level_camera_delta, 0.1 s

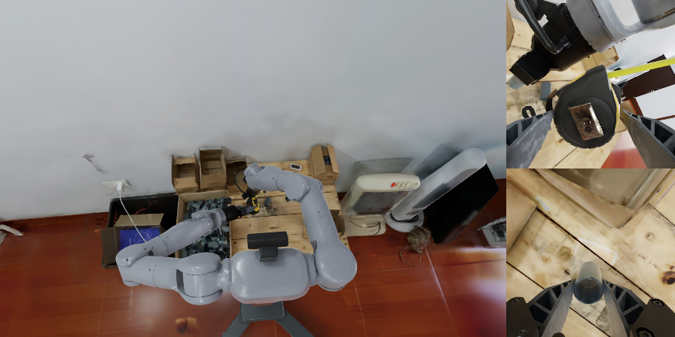R -11 1385 570, -6 100 1, 74 4 67, 27. L -21 1261 456, 79 43 43, 58 -76 -30, 72. Camera 1461, -1 88 47, 100 1 0

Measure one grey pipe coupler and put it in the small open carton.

R538486502501502505488 L500500500500500500486
